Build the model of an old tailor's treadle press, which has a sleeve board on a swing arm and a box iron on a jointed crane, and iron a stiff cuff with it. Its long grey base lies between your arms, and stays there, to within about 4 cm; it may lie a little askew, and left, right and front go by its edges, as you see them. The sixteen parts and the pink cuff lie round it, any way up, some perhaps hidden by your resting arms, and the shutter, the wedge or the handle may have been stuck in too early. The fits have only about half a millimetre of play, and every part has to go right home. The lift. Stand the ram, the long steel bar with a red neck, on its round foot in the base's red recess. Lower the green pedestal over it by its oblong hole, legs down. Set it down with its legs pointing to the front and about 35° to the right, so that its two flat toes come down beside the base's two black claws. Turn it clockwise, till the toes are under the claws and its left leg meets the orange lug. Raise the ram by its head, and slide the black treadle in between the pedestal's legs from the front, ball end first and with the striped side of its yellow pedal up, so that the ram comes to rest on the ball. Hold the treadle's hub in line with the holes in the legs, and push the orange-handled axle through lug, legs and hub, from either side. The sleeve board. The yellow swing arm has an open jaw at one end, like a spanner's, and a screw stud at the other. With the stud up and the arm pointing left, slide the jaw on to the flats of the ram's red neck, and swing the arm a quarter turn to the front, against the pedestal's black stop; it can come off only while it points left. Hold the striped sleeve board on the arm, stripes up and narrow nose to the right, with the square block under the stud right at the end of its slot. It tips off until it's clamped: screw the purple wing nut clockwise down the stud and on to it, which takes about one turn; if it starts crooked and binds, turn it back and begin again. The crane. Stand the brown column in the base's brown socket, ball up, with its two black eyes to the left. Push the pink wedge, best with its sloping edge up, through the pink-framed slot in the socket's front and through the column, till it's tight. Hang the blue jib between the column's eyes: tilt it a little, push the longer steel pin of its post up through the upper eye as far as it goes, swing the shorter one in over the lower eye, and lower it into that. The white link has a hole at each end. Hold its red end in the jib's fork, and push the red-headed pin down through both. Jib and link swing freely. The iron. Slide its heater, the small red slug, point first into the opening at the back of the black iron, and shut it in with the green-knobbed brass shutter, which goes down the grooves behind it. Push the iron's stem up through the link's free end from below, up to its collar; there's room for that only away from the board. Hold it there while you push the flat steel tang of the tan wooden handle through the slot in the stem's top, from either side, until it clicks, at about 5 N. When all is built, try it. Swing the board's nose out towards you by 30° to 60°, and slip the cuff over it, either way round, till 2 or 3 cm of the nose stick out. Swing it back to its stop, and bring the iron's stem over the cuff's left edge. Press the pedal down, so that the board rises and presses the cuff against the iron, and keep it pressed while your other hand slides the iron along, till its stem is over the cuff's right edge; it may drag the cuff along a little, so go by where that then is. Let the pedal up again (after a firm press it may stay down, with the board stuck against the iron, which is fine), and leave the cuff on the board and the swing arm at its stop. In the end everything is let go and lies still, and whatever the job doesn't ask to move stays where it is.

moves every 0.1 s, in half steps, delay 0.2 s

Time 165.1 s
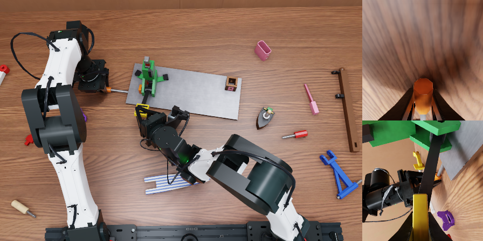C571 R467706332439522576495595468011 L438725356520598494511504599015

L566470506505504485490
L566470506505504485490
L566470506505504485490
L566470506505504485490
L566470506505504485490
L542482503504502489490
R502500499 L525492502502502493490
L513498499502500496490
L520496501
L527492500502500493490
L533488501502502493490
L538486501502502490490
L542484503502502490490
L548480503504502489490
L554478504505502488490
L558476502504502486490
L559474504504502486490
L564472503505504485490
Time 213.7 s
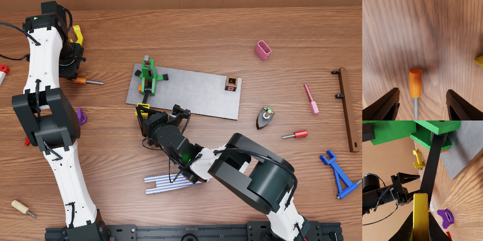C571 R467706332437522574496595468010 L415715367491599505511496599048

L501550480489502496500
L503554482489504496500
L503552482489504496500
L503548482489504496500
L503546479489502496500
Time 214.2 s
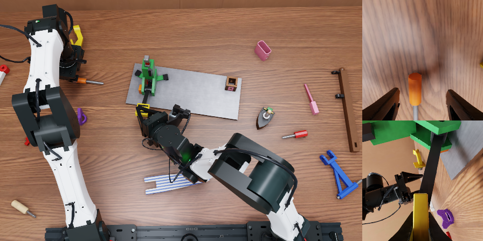C571 R467706332437522574496595468010 L415718367491599505511496599048

L503544479489502496500
L503542479489502496500
L503538482489502496500
L503538482489502496500
L503538482489502496500
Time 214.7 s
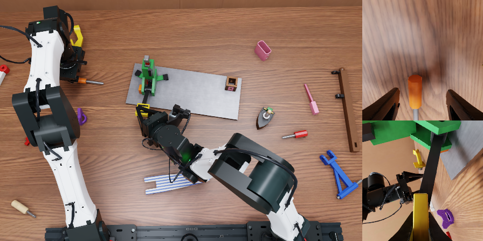C571 R467706332437522574496595468010 L415720367491599505511496599048

L503538482489502496500
L503538482489502496500
L503536482489502496500
L502534485490502498500
L504526489492502497500
L503520492495500497500
L503518495
L503516495
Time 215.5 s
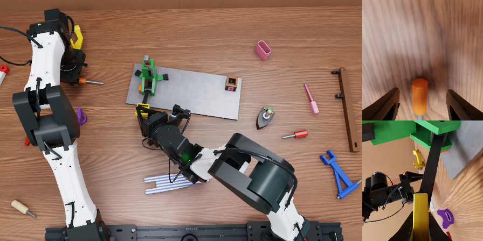C571 R467706332437522574496595468010 L415722365492600502512499599048

L503516495
L505516493
L503516495
L503516495
L505516493
L503516495
L503516495
L503516495
L503516495
L503516495
L503514495
L502512496
L503516495
L503520495
L506518495
L505516493
L504514499
L504512499
L504512499
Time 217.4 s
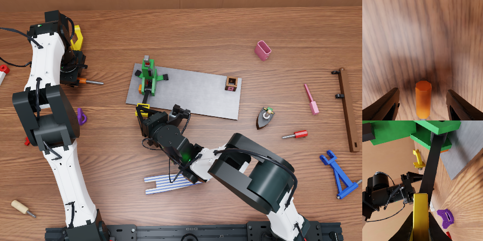C571 R467706332437522574496595468010 L415723364492600501512500599048

L504512499
L504512499
L504512499
L504512499
L504512499
L503512497
L503510497
L502506499
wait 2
L500500500500500500460
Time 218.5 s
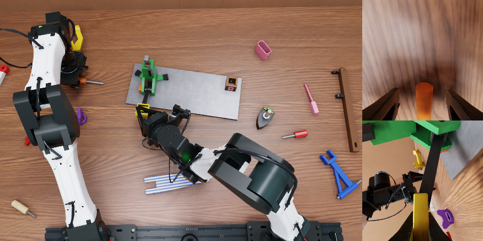C571 R467706332437522574496595468010 L415724364493600500512500599048

L500500500500500500460
L500502500500500500473
L502502499500500500485
L502502499500500500485
L502502499500500500485
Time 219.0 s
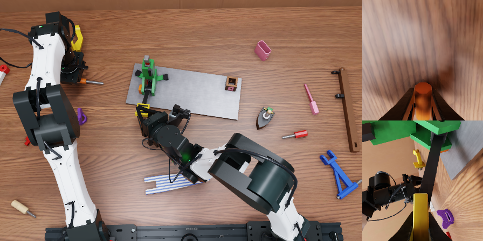C571 R467706332437522574496595468010 L415724364493600500512500599015

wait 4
L502484499
L502466499
L506452500
L506438510
L517444517513500499490
L527454516517500498490
L548464506521500497490
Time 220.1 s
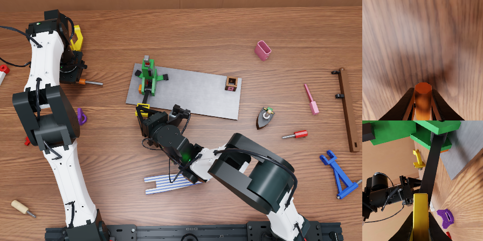C571 R467706332437522574496595468010 L415721362494600498512503599015

L564460503526500496490
L574454496530502495490
L574456491529500493490
L569460482526500493490
L561464481523500493490
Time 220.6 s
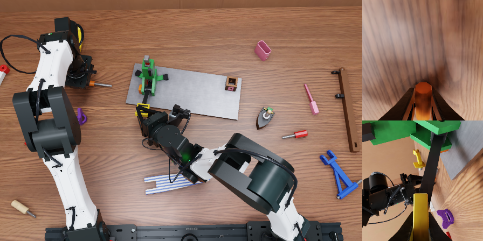C571 R467706332437522574496595468010 L423724361496600508513492599015

L548464488519500494490
L544464493513500494490
L541464498512500495490
L541464501512500495490
L537464502512500495490
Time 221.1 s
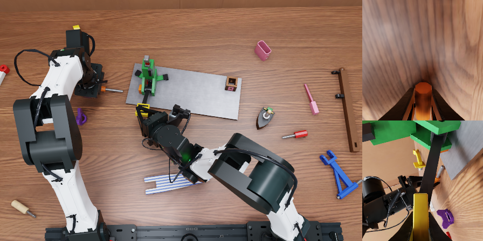C571 R467706332437522574496595468010 L432725357499598517513483598015

L534462505512500495490
L531462508510500496490
L532460509510500496490
L535460509510500496490
L536460511510502496490
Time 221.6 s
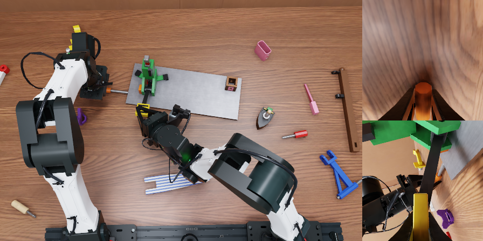C571 R467706332437522574496595468010 L435725356500598519512482598015

L535460509510502496490
L536460511510504494490
L536460511510504494490
L536460511510504494490
L536460511510504494490
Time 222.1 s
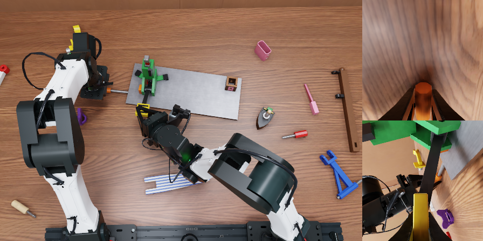C571 R467706332437522574496595468010 L435725356499598519511482598015

L536460511510504494490
L536460511510504494490
L536460511510506494490
L535462509509506492490
L533470508508506491490
L521482506505504493490
L494488502
L484488503
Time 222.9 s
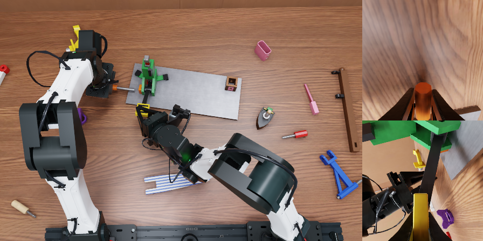C571 R467706332437522574496595468010 L442721357504597522514478596015

L481488503503496503490
L481488503501496504490
L481488503502496506490
L479488503502496506490
L479488503502496506490
L481488503502496506490
L481488503502496506490
L481488503502496506490
L481488503502496506490
L481488503501496504490
L481488503503496503490
L483490505503496503490
L490492504
R497498500 L495494504
L500494503504496502490
R497498503 L505496503
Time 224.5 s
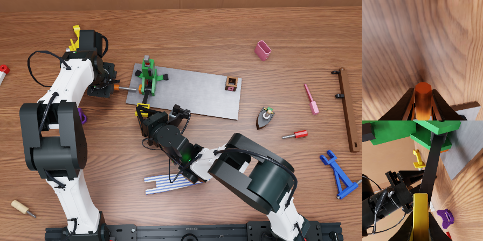C571 R467706332437522574496595468010 L443721357505597522513478597015

R497498503 L510498502506498500490
R496498501 L505496503
R496498501 L498496501
R496498501 L496494501
R497498503 L494494502
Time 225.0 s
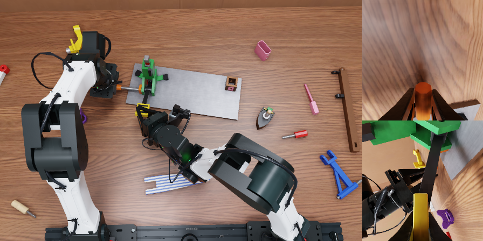C571 R467706332437522574496595468010 L444721357505597524512476596015

R497498503 L495494504
R496498501 L495494504
R496498501 L495494504
R496498501 L495494504
R496498501 L495494504
R496498501 L495494504
R496498501 L495494504
R497498503 L497496503
R497498503 L496498501
R496498501 L496498501
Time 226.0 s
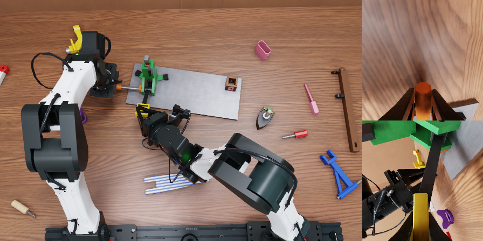C571 R467706332437522574496595468010 L444721357505597525512475596015

R496498501 L496500501
R496498501 L496500501
R497498503 L496498501
R497498503 L496498501
R496498501 L496498501
R496498501 L496498501
R496498501 L496500501
R497498503 L496500501
R497498503 L496500501
R496498501 L496500501
R496498501 L496498501
R496498501 L496498501
R496498501 L497496503
R497498503 L497496503
R497498503 L497496503
R496498501 L497496503
R496498501 L497496503
R496498501 L497496503
R497498503 L497496503
R497498503 L498496501
R496498501 L498496501
R496498501 L498496501
R496498501 L498496501
R497498503 L498496501
hold
R496498501
R496498501
R496498501 L500498503
R496498501 L500496503
R497498503 L501496504
R497498503 L501498504
R496498501 L501498504
R496498501
R496498501
R497498503
R496498501
R496498501
R496498501 L503498503
R496498501 L506500500
R497498503 L508500501
R497498503 L511500498
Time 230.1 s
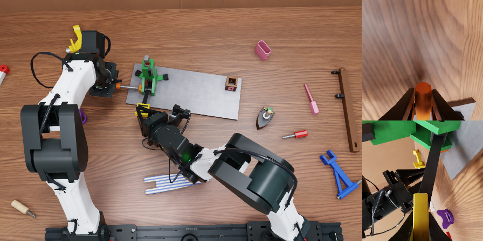C571 R467706332437522574496595468010 L444720357504597525512475596015

R496498501 L517500498
R496498501 L521502497
R496498501 L519502497
R497498503 L521502497
L524502495
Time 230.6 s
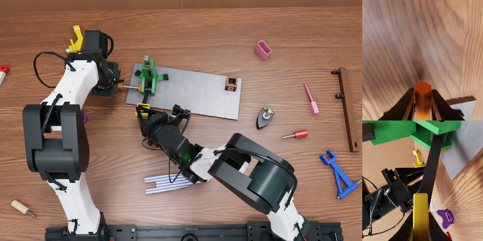C571 R467706332437522574496595468010 L446720357503597525512475596015

R496498501 L527500495
R496498501 L532502494
R496498501 L536504495
R497498503 L540504494
R497498503 L543506494499500493490
